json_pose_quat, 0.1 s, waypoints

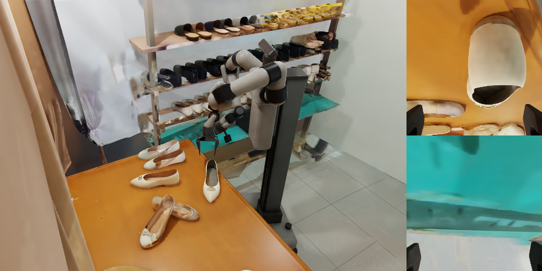R 214 -262 102, 40 -46 -79, 75 66 0, 79. L 292 124 242, 8 55 -83, -99 14 0, 71. Camera 427 1343 1191, -8 -82 -56, -100 9 0
{"right": {"position": [0.214, -0.262, 0.102], "rotation": [0.294, 0.390, 0.862, -0.134], "gripper": 0.079}, "left": {"position": [0.292, 0.124, 0.242], "rotation": [0.222, -0.628, 0.721, 0.191], "gripper": 0.071}}

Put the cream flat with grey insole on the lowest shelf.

{"right": {"rotation": [0.298, 0.387, 0.863, -0.129]}, "left": {"position": [0.277, 0.136, 0.242], "rotation": [0.223, -0.629, 0.719, 0.194]}}
